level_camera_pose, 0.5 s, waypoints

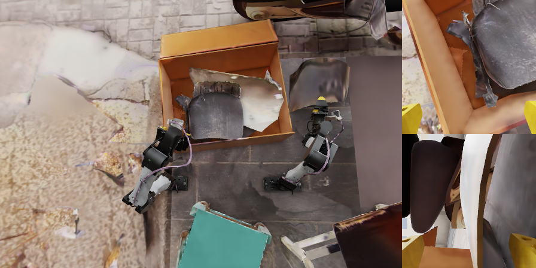R 514 1329 409, 18 9 98, 19 97 -12, 74. L -207 1096 212, 6 80 59, 96 13 -27, 89. Camera 1443, -8 98 18, 100 8 0
R629832352518509598519597488074 L448774303506580559596513473089

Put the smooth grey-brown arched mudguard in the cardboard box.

R630834356518511598518597486074 L448774303506580560596513473090
